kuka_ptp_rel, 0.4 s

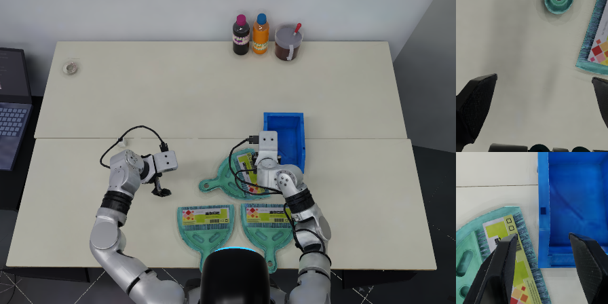R joints -67 -21 21 26 85 60 -61, 425 -77 97, 64 0 -77, 0 -100 0, 43. L joints -80 65 -69 29 -29 25 -74, 347 202 105, 11 -39 -91, -96 -29 1, 82. Camera -30 0 1117, 41 3 -91, 2 -100 -2

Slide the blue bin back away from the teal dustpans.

R: PTP_REL {A1 -0.16, A2 0.00, A3 -0.01, A4 0.14, A5 0.19, A6 0.04, A7 -0.03}
R: GRIP(41.9)
L: GRIP(82.6)
